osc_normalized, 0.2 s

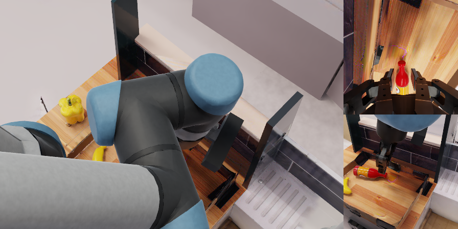R 280 56 63, -7 24 -97, -96 -28 0, 30. Camera 35 -192 852, 34 32 -89, 69 -72 0

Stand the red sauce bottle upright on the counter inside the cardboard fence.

[0.000, 0.000, -0.014, 0.028, 0.010, 0.000, 0.29]
